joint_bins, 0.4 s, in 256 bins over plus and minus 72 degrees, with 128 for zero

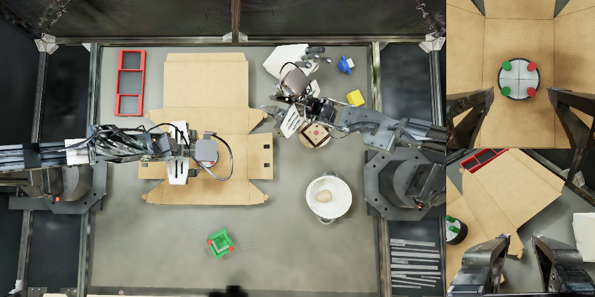R joints -29 -5 44 -12 1 22, 202 -88 121, 35 67 -65, 81 -57 -15, 28. L joints 11 -3 37 -8 33 18, 65 98 85, -1 -41 -91, -100 -3 2, 62. Camera 4 4 860, 10 3 -99, 2 -100 -3

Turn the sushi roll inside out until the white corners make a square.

136 136 124 184 115 78 110 129 124 135 120 120 129 244
